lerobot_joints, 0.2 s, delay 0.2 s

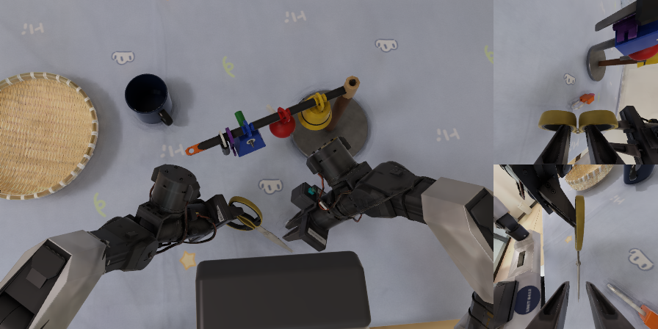R joints 35 107 -67 25 28 -27, 246 -56 119, -22 61 -76, 82 -30 -48, 23. L joints -36 102 -48 -13 -21 -57, 284 45 128, 14 -71 -69, 24 -65 72, 17. Camera 168 32 1002, 23 -2 -97, -8 -100 0
{"right_j1.pos": 35.0, "right_j2.pos": 107.3, "right_j3.pos": -66.9, "right_j4.pos": 24.6, "right_j5.pos": 28.1, "right_j6.pos": -26.5, "right_grip.pos": 24, "left_j1.pos": -36.0, "left_j2.pos": 101.6, "left_j3.pos": -48.3, "left_j4.pos": -12.7, "left_j5.pos": -21.4, "left_j6.pos": -56.9, "left_grip.pos": 18}

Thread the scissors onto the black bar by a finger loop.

{"right_j1.pos": 35.0, "right_j2.pos": 107.3, "right_j3.pos": -66.9, "right_j4.pos": 24.6, "right_j5.pos": 28.1, "right_j6.pos": -26.5, "right_grip.pos": 24, "left_j1.pos": -37.5, "left_j2.pos": 101.9, "left_j3.pos": -49.0, "left_j4.pos": -13.4, "left_j5.pos": -20.1, "left_j6.pos": -56.1, "left_grip.pos": 0}
